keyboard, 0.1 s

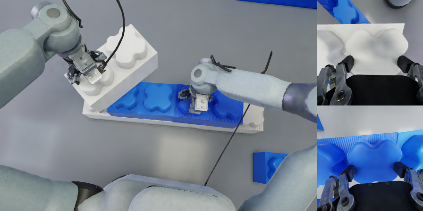R 149 1013 240, 0 100 0, -99 0 11, 91. L -224 780 274, 0 100 -1, -76 0 -65, 92. Camera 1336, 0 98 21, 100 0 0

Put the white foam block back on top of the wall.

R> z10 L> x17
